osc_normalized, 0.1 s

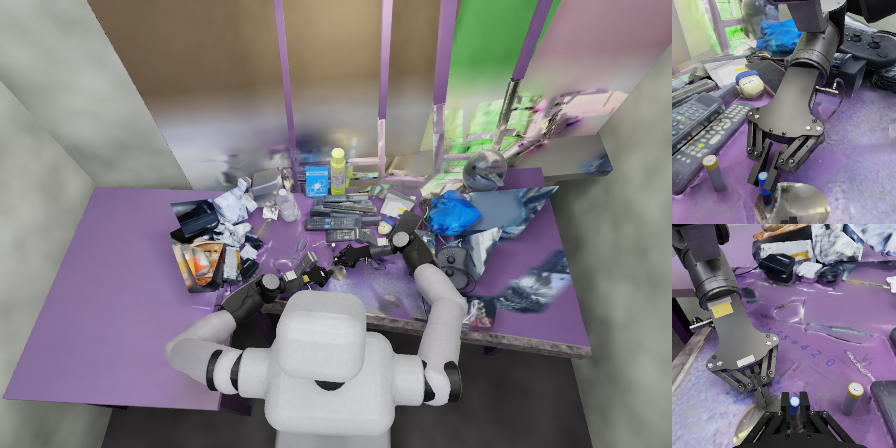R 465 10 41, -10 90 -42, 99 7 -9, 9. L 427 30 11, 45 -75 -48, -86 -52 1, 0. Camera -127 -18 1342, 50 3 -87, 5 -100 0

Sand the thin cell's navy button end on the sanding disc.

[-0.031, -0.007, -0.002, 0.000, 0.000, 0.000, 1.00, -0.003, -0.002, 0.000, 0.000, 0.000, 0.000, 1.00]
